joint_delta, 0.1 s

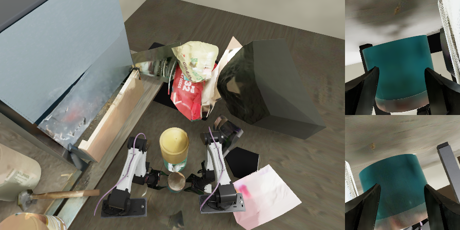R joints 4 180 49 32 -38 108, 140 -90 99, -17 60 -78, -92 18 34, 59. L joints -14 183 50 59 39 -93, 177 44 100, 6 -67 -74, 95 -20 26, 62. Camera -100 -9 1383, 52 -1 -86, -4 -100 -2

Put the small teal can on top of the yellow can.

R502426456501396455499 L513425450498597511499
